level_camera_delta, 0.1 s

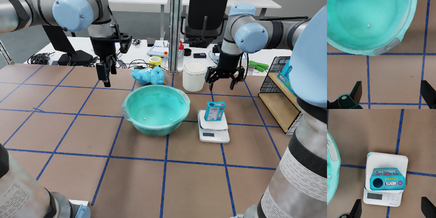R 252 463 642, 0 100 0, 100 0 7, 88. L -197 394 601, 0 100 0, -7 0 -100, 87. Camera 674, 1 67 74, 100 -1 0

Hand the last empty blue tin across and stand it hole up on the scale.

R500492500500500500500 L500500500500500500501
